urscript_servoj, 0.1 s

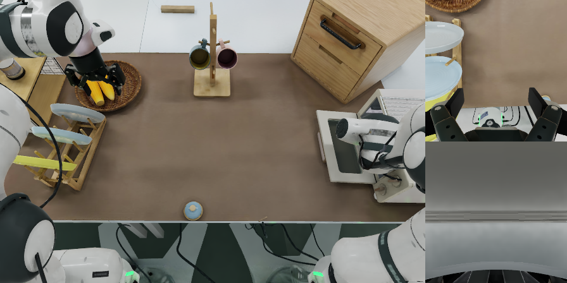R joints -19 14 1 -138 -93 117 -29, 439 -722 48, 0 -93 -37, 100 -1 0, 0. L joints 1 -11 -6 -108 -2 92 -1, 477 352 303, -8 -4 -100, -2 -100 4, 88. Camera -42 42 949, 48 -1 -88, -1 -100 1
servoj([-0.3319, 0.2412, 0.0260, -2.4162, -1.6300, 2.0342, -0.5074]) # right
rq_move(254) # right
servoj([0.0147, -0.1869, -0.1020, -1.8827, -0.0434, 1.6112, -0.0225]) # left
rq_move(0) # left

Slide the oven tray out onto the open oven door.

servoj([-0.3254, 0.1925, 0.0527, -2.4488, -1.5466, 2.0632, -0.5502]) # right
